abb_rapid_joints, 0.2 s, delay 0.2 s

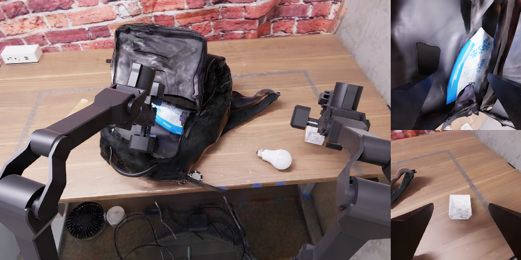R joints -24 94 54 -1 0 0, 409 -431 114, 70 -30 -65, -40 -91 -1, 86. L joints -25 109 85 -31 -4 -95, 452 50 130, 55 -19 -81, 77 -26 59, 86. Camera -120 -25 739, 65 -4 -76, -9 -100 -2
T_ROB_R: MoveAbsJ [-23.9,93.9,54.2,-0.9,-0.3,0.2], vmax, fine, tool0;
T_ROB_R: g_MoveTo 86.0;
T_ROB_L: MoveAbsJ [-25.0,108.9,85.5,-30.8,-3.5,-95.3], vmax, fine, tool0;
T_ROB_L: g_MoveTo 85.7;

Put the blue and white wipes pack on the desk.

T_ROB_R: MoveAbsJ [-23.9,93.8,54.6,-0.8,-0.2,0.3], vmax, fine, tool0;
T_ROB_R: g_MoveTo 85.6;
T_ROB_L: MoveAbsJ [-24.0,114.9,93.9,-34.6,0.5,-89.4], vmax, fine, tool0;
T_ROB_L: g_MoveTo 79.7;
